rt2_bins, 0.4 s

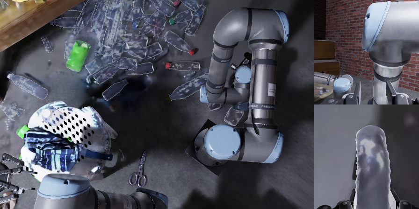R 75 -682 28, 3 -37 -93, -100 -8 0, 49. L 372 215 789, -84 -53 8, -53 85 5, 40. Camera 91 15 1844, 12 -17 -98, -80 -60 0

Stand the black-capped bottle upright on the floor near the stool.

0 133 151 185 170 123 138 229 128 128 128 128 128 128 137
